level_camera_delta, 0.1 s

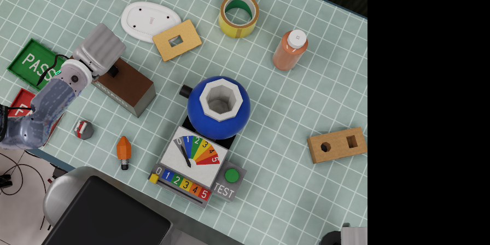R 336 951 -52, 0 100 0, 8 0 100, 56, tips -14 56 149, -28 125 146, -27 76 81, -46 83 80, -63 89 75. L -176 954 350, 0 100 0, 60 0 80, 52, tips 14 57 145, 28 125 143, 26 80 79, 43 81 74, 61 89 69. Camera 1109, 0 98 22, 100 0 0

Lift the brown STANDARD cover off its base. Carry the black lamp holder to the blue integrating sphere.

R502517499500501501497 L501513500500500500498
